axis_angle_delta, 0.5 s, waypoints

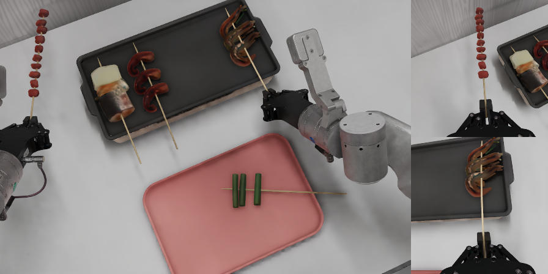R 435 -117 70, 71 14 -70, 6 -99 -14, 3. L 509 277 148, 67 -25 -70, -35 -94 0, 3. Camera 153 123 913, 29 -12 -95, -38 -93 0

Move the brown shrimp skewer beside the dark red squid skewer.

right position: -0.3 0.2 1.4; rotation: -0.03 0.55 0.83 0.4; gripper: 0.0
left position: 0.0 0.0 0.0; rotation: -0.65 0.57 0.50 0.1; gripper: 0.0
